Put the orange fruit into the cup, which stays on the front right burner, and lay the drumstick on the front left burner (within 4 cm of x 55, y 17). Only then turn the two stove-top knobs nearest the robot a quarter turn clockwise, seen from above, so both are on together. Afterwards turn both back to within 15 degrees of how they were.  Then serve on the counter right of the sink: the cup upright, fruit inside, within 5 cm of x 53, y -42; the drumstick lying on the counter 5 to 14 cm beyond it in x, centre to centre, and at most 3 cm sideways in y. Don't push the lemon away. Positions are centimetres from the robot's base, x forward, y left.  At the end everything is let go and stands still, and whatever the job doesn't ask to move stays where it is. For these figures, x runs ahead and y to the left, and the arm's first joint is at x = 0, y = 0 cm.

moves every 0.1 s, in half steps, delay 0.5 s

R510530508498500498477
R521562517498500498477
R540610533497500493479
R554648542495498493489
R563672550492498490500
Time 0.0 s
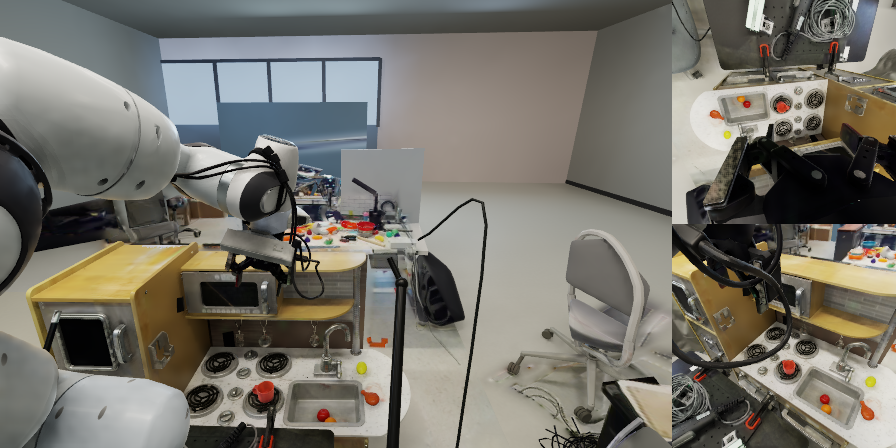C518 R455597418478596515403477506089e428513298

R566682555492498490500
R567682559492496490500
R567682561492496490500
R571680562492496490500
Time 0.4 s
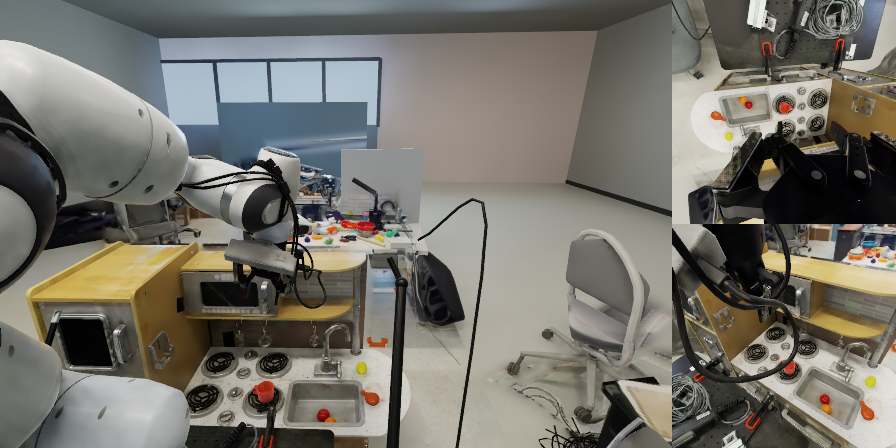C518 R460611421481597515402480508065e429511307

R576678565492498488500
R582678568491496486500
R583682569491496486500
R581686572491496486500
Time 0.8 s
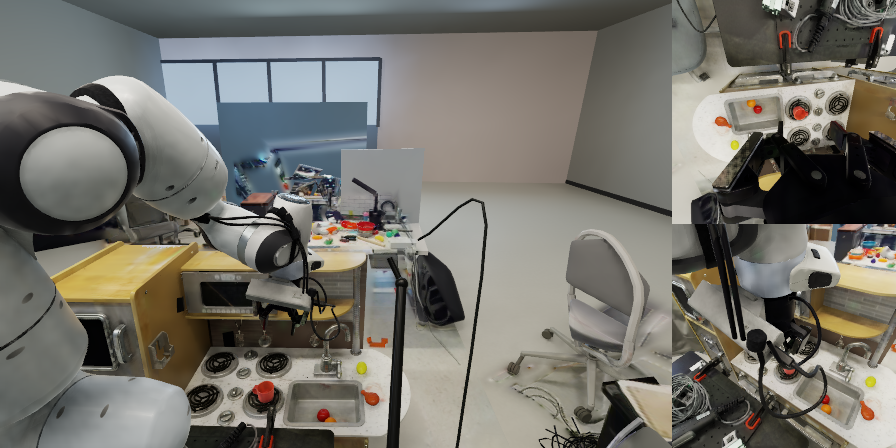C518 R466634427484598512402483508065e432509328

R579688572493496486500
R579690572492496488500
R579690570494496489500
R579690572496498491500
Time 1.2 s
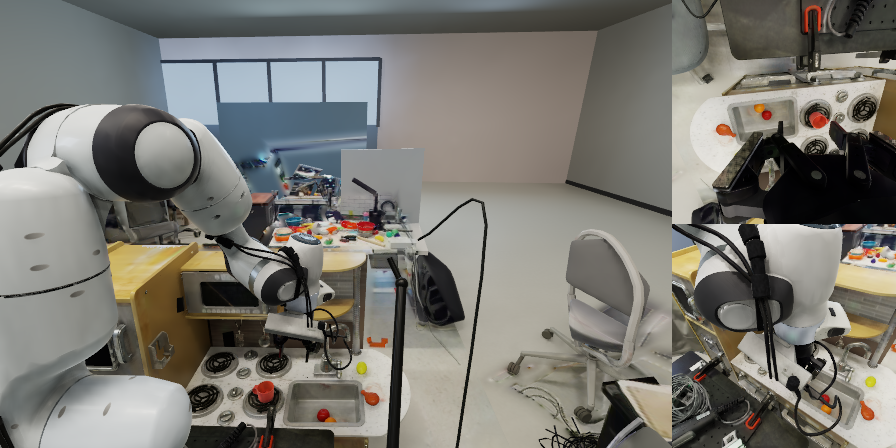C518 R475659433488599508401487509065e434515357

R578690574496498491500
R572674573498498491500
R567660569500498492500
R547610557503500495500
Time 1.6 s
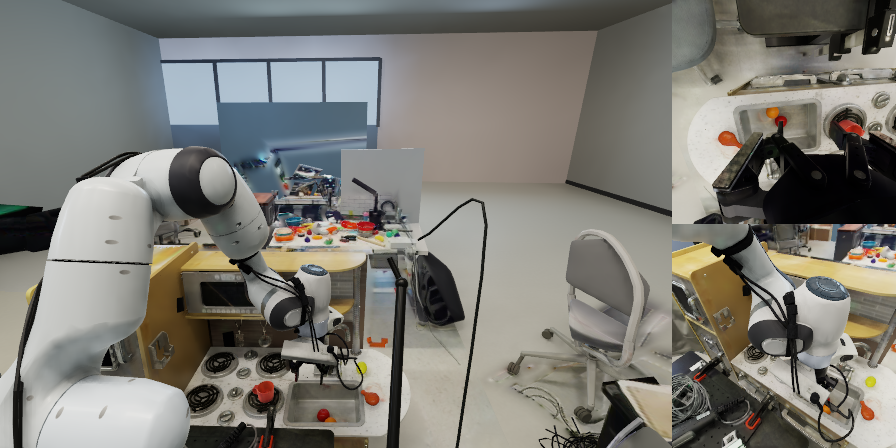C518 R485688441495600502401495509065e438535384

R531566545505500497500
R521528537507502497500
R514504532506504499500
R509496526506504499500
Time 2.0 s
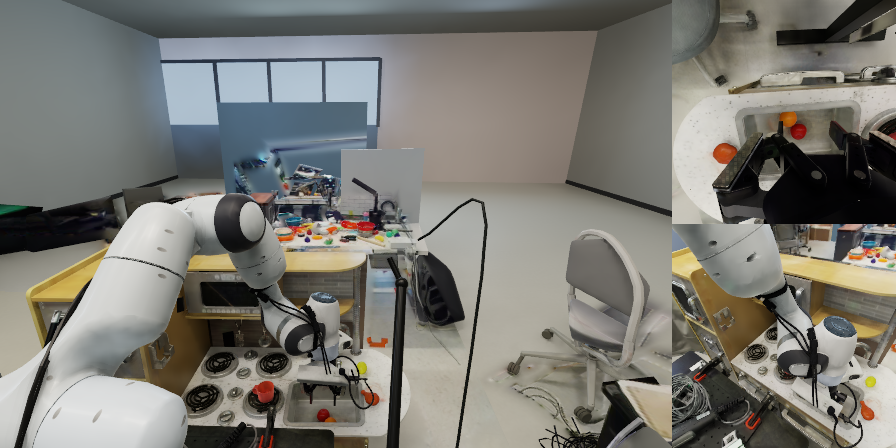C518 R492709446498600498400498507065e442552396

R508496520506504499500
R505500513
R503502507
R502504502
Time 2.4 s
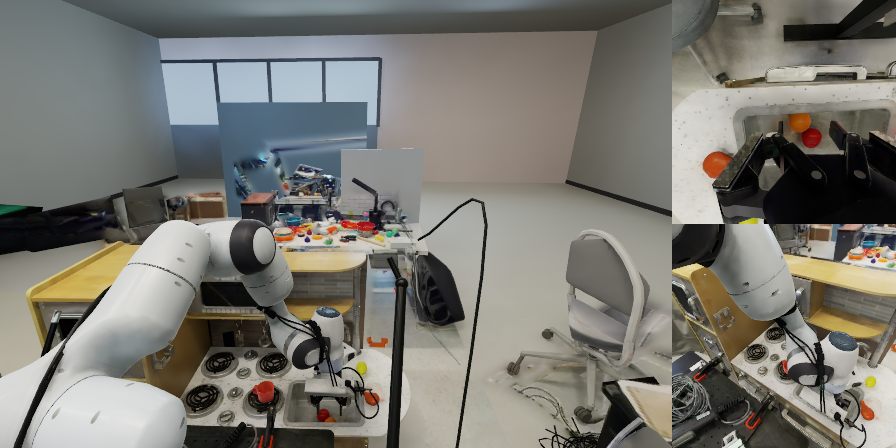C518 R495718449500600498400500506065e444562401

hold
hold
hold
hold
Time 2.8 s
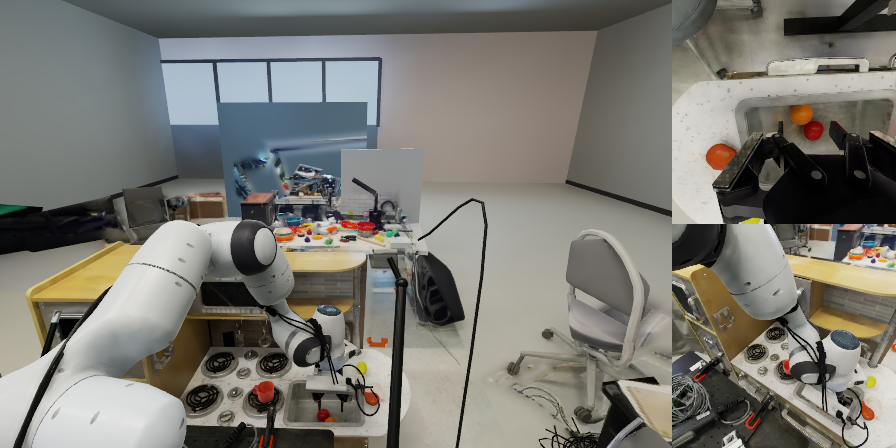C518 R496717452500600500400500508065e445563400

hold
hold
hold
hold
